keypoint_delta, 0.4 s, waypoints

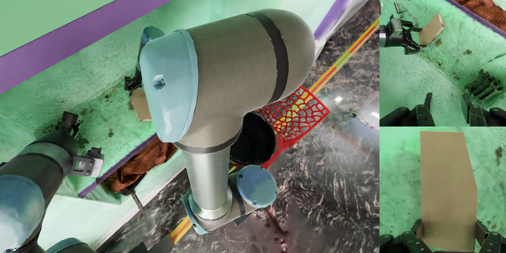R -230 682 495, -38 92 -5, -89 -38 -25, 76. L -296 427 198, -28 68 67, -37 57 -74, 44. Camera 745, 0 90 44, 100 0 0

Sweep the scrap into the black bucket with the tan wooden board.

R572507504364441487461431532 L502573556599527486509516492
